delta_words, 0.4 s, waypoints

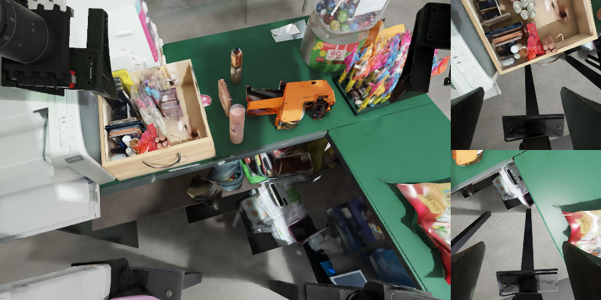R 285 280 225, 6 88 47, 99 2 -16, 87. L -225 277 251, 8 87 49, 99 -2 -12, 87. Camera 571, -3 89 45, 100 3 0

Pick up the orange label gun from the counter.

R left 76 down 81 away 81 tipaway 1 cw 31 tipleft 6 L right 75 down 46 away 11 tipaway 10 cw 19 tipright 5 close 5
